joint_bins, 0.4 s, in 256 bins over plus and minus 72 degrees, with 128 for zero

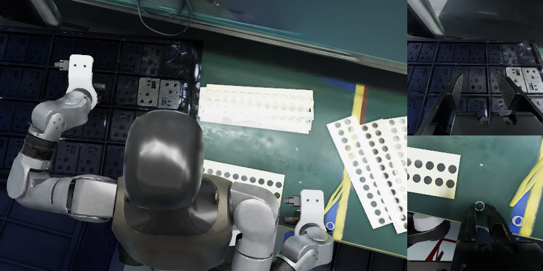R joints 52 0 -38 -41 -3 37 54, 28 -274 12, 50 1 -87, 0 -100 -1, 16. L joints -18 56 4 -22 -90 62 41, 314 215 99, 71 -3 -70, -4 -100 0, 57. Camera -133 -55 1151, 29 1 -96, 4 -100 0

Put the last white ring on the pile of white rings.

128 111 103 148 143 120 144 28 128 128 128 128 128 128 128 176
